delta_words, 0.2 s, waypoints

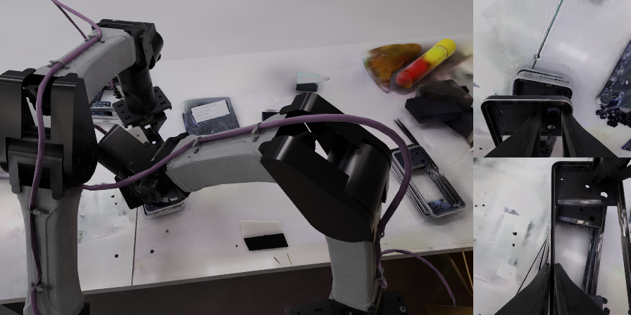R -180 620 399, -32 79 52, 85 0 53, 4. L -188 618 523, -2 100 1, 84 1 54, 19. Camera 706, 0 81 59, 100 0 0

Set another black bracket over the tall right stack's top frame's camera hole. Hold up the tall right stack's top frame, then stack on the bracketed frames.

R left 2 down 2 near 1 cw 2 close 4 L right 1 up 14 away 1 tipaway 0 open 4
